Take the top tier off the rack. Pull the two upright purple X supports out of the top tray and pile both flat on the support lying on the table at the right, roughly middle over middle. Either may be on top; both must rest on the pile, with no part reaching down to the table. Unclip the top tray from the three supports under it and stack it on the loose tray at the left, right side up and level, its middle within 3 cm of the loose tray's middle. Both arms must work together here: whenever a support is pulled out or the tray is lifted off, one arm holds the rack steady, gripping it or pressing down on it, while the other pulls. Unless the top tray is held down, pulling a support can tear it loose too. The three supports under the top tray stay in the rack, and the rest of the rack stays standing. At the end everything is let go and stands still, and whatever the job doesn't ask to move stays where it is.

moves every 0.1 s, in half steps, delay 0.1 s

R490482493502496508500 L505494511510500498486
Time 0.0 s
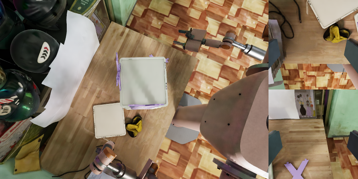C582 R567747372417540539543501590078e708718320 L461742194501600500542500591078e513722163

R477464480503492516500 L508486523517500494486
R464434466505488524500 L516476543532496489500
R452412454504484527500 L522468560543496484500
R445398449506482528500 L525464568551496482500
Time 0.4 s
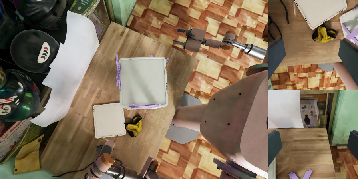C582 R562738369411527536539504592078e708718323 L464740201507598517539482590065e515722167

R443390445508482527500 L526462570553496482500
R442392441507482525500 L526460570553496482500
R438394439508482523500 L526460570553496482500e521506526
R430402431507482519500 L528460569553494482500e526510514
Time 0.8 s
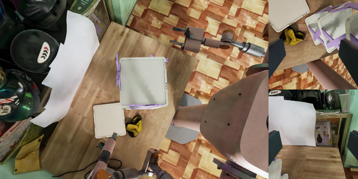C582 R550716359404508526527506596078e703722329 L470732215517583553532445577065e519722177

R428410426506482517500 L529462566551496482500
R422422419506484513500e400554485 L527462567551496482500
R417432413506486508500e385554463 L528460569553496482500e543516517
R412446407501486506500 L528460569552496480500e548522504
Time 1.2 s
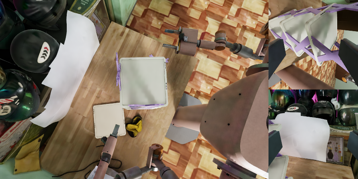C582 R538701347401498517517503599078e689730331 L474725227523559577522420556065e525724182

R410456403502488504500 L529464566552496480500
R407472400503488501500 L528464564551496481500
R406478398502488499500 L527462562549496482500e560516514
R407484400504490498500 L520472548538496487500e549520490
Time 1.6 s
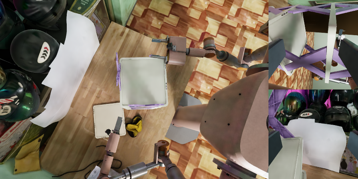C582 R517693327400496508508502600078e663738319 L480715242525518595506402517065e537727187

R409484399504490498500 L517484532526498490500
R409488401501490497500 L510492517511500495500
R413490404501490497500 L503496507e503514463
R435492427501492497500 Le496520444
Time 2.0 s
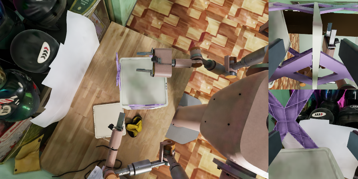C582 R499691309400498503503501600078e644738308 L483712248523501597499400502065e544730186

R455492446501496497500e445494501 L504502498
R477494471e467500515
R493494486506498499500 Le495504485
R500500496 Le495504485
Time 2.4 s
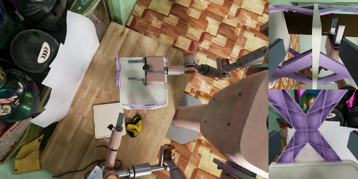C582 R491689299400498500500502600078e634736305 L483713248523502597499400502065e544732180

hold
R500500496
R500500496
R500498496
R500498496
R500498496
hold
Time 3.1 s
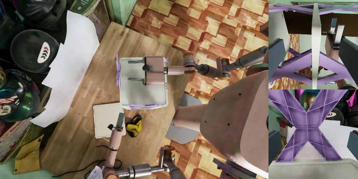C582 R491689299400499500500502600078e634736305 L483712248524502597500400502065e544733179

hold
hold
R490502487500500500492 L509500520501500502472
R480504476500500500492 L521498539501500502472
R470502483e468498517 L523498553502502499490e517508490
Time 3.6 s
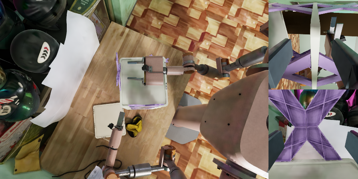C582 R490690299400500500500501600073e633736305 L483712249524502597500400502047e544732179

R465498492e458500537 L518500558e511510477
R462498498 L518504551
R460500499 L515502546
R464500499e461494529 L508500527500500500464e498508472
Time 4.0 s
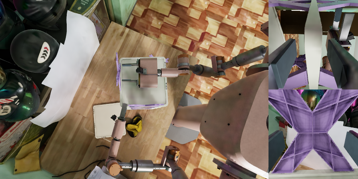C582 R482691296400500500500501600071e625735309 L487712261525501597500400501037e547734178

R467498500e461496538 L502500510500500500464e491512447
R479498499504498500460 L502506499498500501483
R493500499502500499460 L502504499498500501487
R500500500498500501460 L500502500500500500487
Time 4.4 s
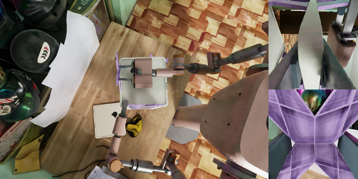C582 R477690296400500499499500600055e619734313 L488711264524500597500400500015e546735173

R500500500498500501460 L499502498500500500487
R500500500500500500460
R499496503496500500490
R500494504493500499490
R501494506491500500490 Le487506458
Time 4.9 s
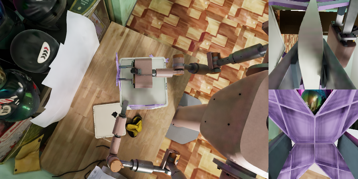C582 R477690296400499499499500600054e619734314 L488711264524500597500400500015e546735173

R500496509488500499490e491500528 Le482506442
R500492509487500500490e487500537 L502504499
R500488509492500502490
R500476504 Le487502462
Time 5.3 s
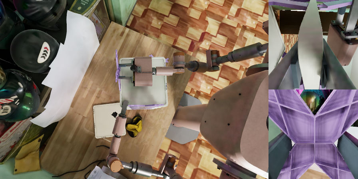C582 R477688298400500499499510599054e617734317 L488711264524500597500400500015e543736166

R501466502 Le483502455
R500462500e465490534 L501504497
R500462500e462488542
R500476500
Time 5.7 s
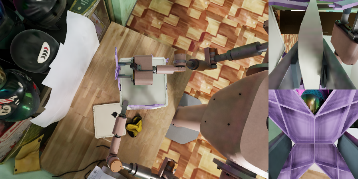C582 R476682298400500499499513599054e614733320 L488711264524500597500400500015e541736160

R500492500 Le492500484
Le494500483
hold
hold
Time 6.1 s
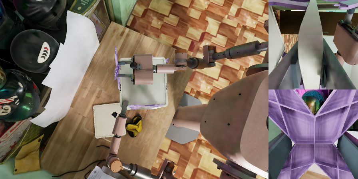C582 R476681298400500499499511599054e611732323 L488711264524500597500400500015e541736158

hold
R509498520501500493490
R517496541500502487490
R531494576500504476490
R542496604499504465490e457472593
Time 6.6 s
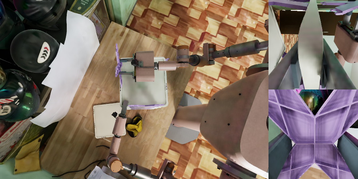C582 R478681301400505499500511599054e610732326 L488711264524500597500400500015e541736158

R548492621498504463490e448462606
R549490627498504463490
R552498626497506461490
R554502625497506461490
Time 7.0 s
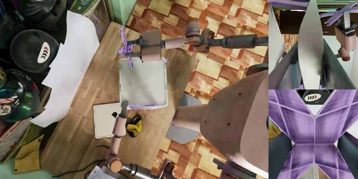C582 R489682327407536502506511599054e600724345 L488711264524500597500400500015e541736158

R559522616497506460490
R563540610496506458490
R565568587496504458490
R567586568497504460490
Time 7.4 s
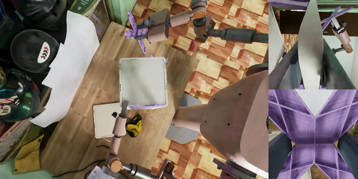C582 R500687346419559503512511599054e595717357 L488711264524500597500400500015e541736158

R564606543496504464490
R560616525496502469490
R559624512497502470490
R558624506498502472490
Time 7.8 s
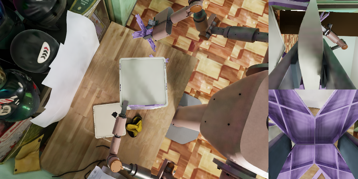C582 R513707356436577503517510598054e602719362 L488711264524500597500400500015e541736158

R558624501498502472490
R558624501498502472490
R556626502498502472490
R557626504498502472490
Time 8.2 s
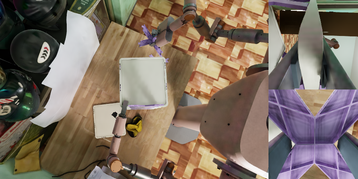C582 R524731357453588502520508598054e614726361 L488711264524500597500400500015e541736158

R558624501496502473490
R558624501496502473490
R555626500499502474490
R554626501499502474490e540518477
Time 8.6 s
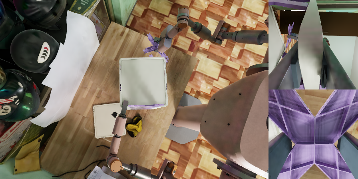C582 R537760358472596501523506597054e626731358 L488711264524500597500400500015e541736158

R547628498498502477490e534516473
R539628495497502479490
R532632492498500481490
R523632492499500485490
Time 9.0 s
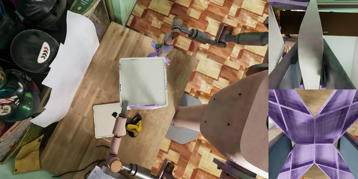C582 R545786359488599501525502597054e633734354 L488711264524500597500400500015e541736158

R515632489499500487490
R509632487499502489490
R504626485500502491490
R499618485499500494490
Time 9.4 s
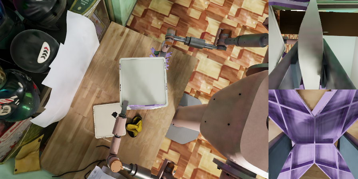C582 R547810357495600500526501597054e633736350 L488711264524500597500400500015e541736158

R499588489
R500564491500500496490
R499550494
R497544495
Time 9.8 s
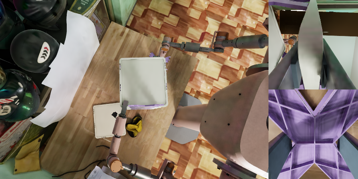C582 R548830355499600500526500597054e628736346 L488711264524500597500400500015e541736158

R501540497
R499536498
R499520498
R499506498
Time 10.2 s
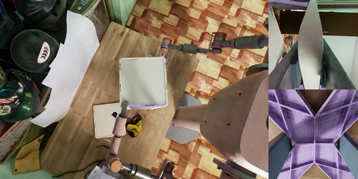C582 R548838354500600500526500597054e625735345 L488711264524500597500400500015e541736158

hold
hold
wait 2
R500500500499500498514
R501500502499500498514
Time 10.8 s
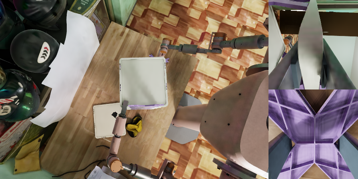C582 R548838354500600500526500597055e625735345 L488711264524500597500400500015e541736158

R500500500500500500512
hold
hold
hold
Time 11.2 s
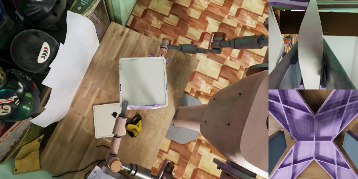C582 R547838354500600500526500597067e625735345 L488711264524500597500400500015e541736158

R500476500500500500510
R501452502498500501510
R501412506497496504500
R504384509495494504500
R501368513495492509500
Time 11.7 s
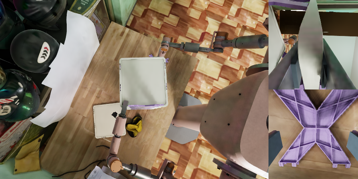C582 R548825353499600499523502597077e629735347 L488711264524500597500400500015e541736158

R503364516493490510500
R501362515491488513500
R497362512489486514500
R493362508486480518500
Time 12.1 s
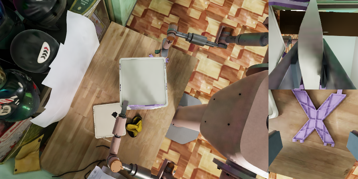C582 R548798355492599492515509599077e634735354 L488711264524500597500400500015e541736158

R486362504485478520500
R481362502482476524500
R478362499481472525500
R474362497480472527500
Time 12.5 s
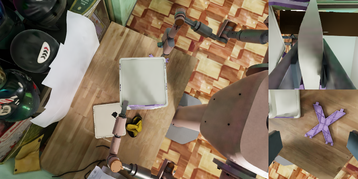C582 R545770355481596477495522597077e634732362 L488711264524500597500400500015e541736158

R472360493479470530500e461480525
R472360491477470531500
R472360491476470529500
R471360489476468529500
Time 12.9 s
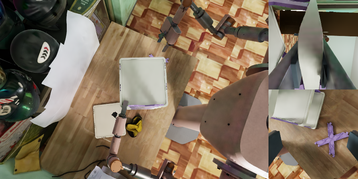C582 R540742353469585457467533589077e626727367 L488711264524500597500400500015e541736158

R470362488477468531500
R467364476475466532500
R464368466473464532500
R459384442472462535500
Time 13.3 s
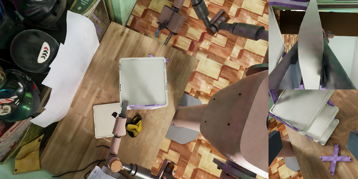C582 R534714350466569436440536571077e612720371 L488711264524500597500400500015e541736158

R455398424472462535500
R451424399473462532500
R449444382473462532500
R451464373474464530500
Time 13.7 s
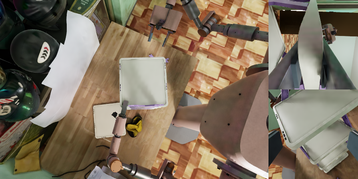C582 R526696336470549418417530548077e599715366 L488711264524500597500400500015e541736158

R452478370477468526500
R455486366478470524500
R459488365479470521500
R467490363483474519500
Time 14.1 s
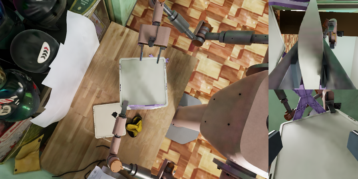C582 R515691307485527405403514520077e589714349 L488711264524500597500400500015e541736158

R472490361484476518500
R482492363487482515500e482494447
R490494366491486509500e490498454
R498500397494490505500
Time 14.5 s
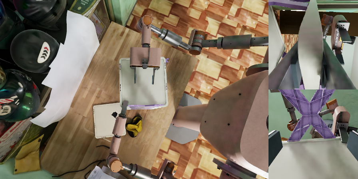C582 R509689279496516401400503504077e584713336 L488711264524500597500400500015e541736158

R499500428495492504500
R501498464
R501500488e501500506
Re501502513
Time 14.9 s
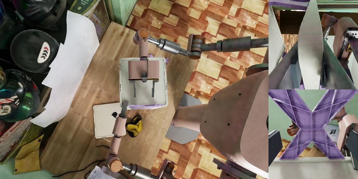C582 R509688266501513401400500499077e582712330 L488711264524500597500400500015e541736158

hold
hold
hold
R503502483500500500492
R505504469500500500492
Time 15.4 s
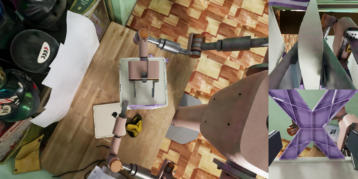C582 R509689266501513401400500499077e583713331 L488711264524500597500400500015e541736158

R508506456
R507508450e509510500
R506508455e506506513
R505508463
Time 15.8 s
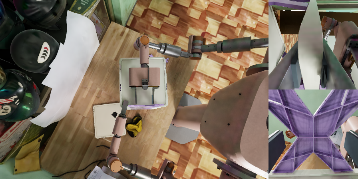C582 R510690257501513401400500499070e584714329 L488711264524500597500400500015e541736158

R500504482502500499460
R501500493500500500460
R502500499500500500460
R500502500499500498460
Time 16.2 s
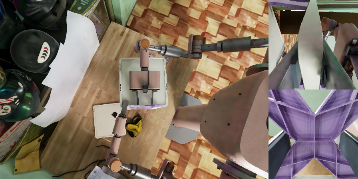C582 R510691255500513401400500500058e584715330 L488711264524500597500400500015e541736158

R500500500500500500460
R500500500500500500460
R503498501500500504490
R504496500499500507490
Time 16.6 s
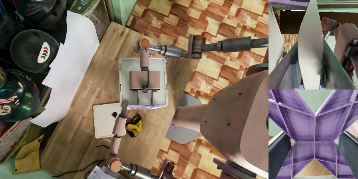C582 R510690254500513401400500500056e585715330 L488711264524500597500400500015e541736158

R506494499500500509490e505502529
R508494498501500511490e504502536
R509494500501498513490
R509490500501500511490
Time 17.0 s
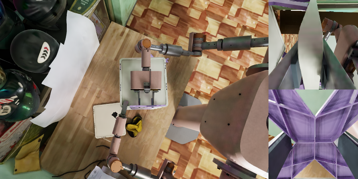C582 R512689254500513401400494500055e585715334 L488711264525501597500400500015e541736158

R504476500
R500464500e488486526
R500464500e486482531
R500468500
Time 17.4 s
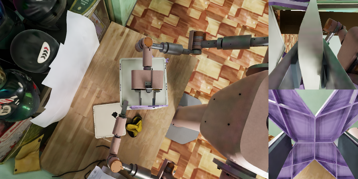C582 R513684254499513401400490500055e584714336 L488711264525501597500400500015e541736158

R502482499
R500494500
hold
hold
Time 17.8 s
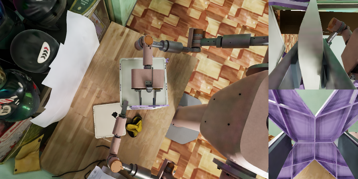C582 R513681254499513401401489500055e583712339 L488711264525501597500400500015e541736158

R501498522503502496490 L500500500500500500521
R503498545506506495490 L500500500500500500521
R506496583511512490490 L500500500500500500514
R506494612514516487490 Le490498478
R506494630515518489490 L495498480e487498464
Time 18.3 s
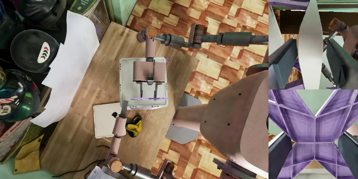C582 R514680265495519402400497505055e585712346 L488711264524501597500400501035e540736157

R508494635516520486490 L491500458497500499500
R513496635517522483490 L490484445476500500500
R516498634517524483490 L492468440459502502500
R521504634519526480490 L502454466451504510500
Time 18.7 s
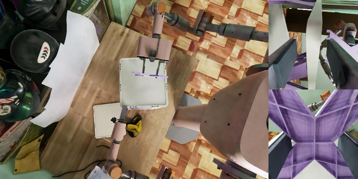C582 R515680289485529406402506517055e589710361 L487711257525508597497400509035e537735150

R526506636520528477490 L512454492447504509500
R532510633520530477490 L519452507447504514500
R535514631521530475490e540480561 L519454507447504514500
R539520630522532472490e536480554 L524462509448504516500
